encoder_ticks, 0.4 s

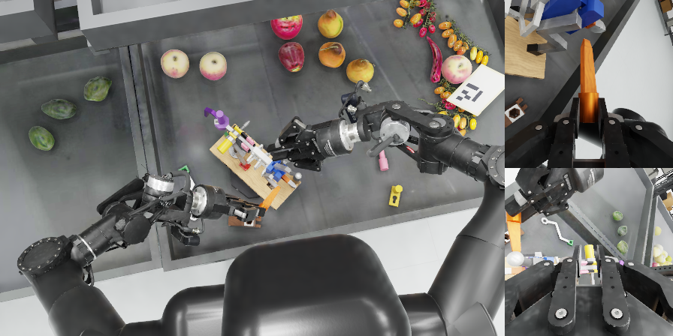R joints 76 -36 -12 79 21 36 -20, 354 -43 346, 2 83 -56, 63 42 65, 21. L joints -38 24 -22 -84 -90 42 11, 249 5 224, -10 -77 -62, -50 -50 70, 22. Camera 95 30 1314, 23 -2 -97, -9 -100 0
2914,1633,1910,2945,2285,2454,1819,21,1612,2316,1796,1090,1019,2524,2177,22

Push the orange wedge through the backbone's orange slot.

2914,1633,1910,2945,2285,2454,1819,20,1554,2323,1872,1112,966,2482,2193,0
